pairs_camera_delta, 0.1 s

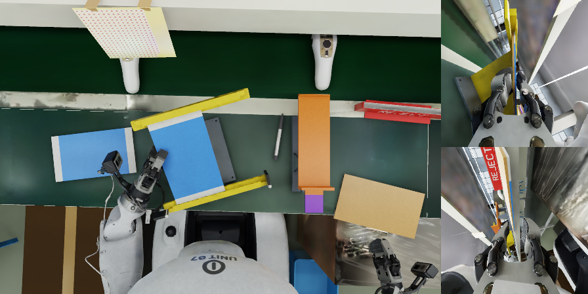R 488 287 946, -11 -96 26, -6 27 96, 27. L -150 14 812, 51 -82 -26, 11 36 -93, 6. Camera 962, -1 -3 -100

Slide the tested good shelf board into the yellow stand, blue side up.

R: position x=+0 y=+0 z=+0 rotation rx=+0.0 ry=+0.1 rz=+0.0 grip=+1 | L: position x=+0 y=+0 z=+0 rotation rx=+0.0 ry=+0.0 rz=+0.1 grip=-6
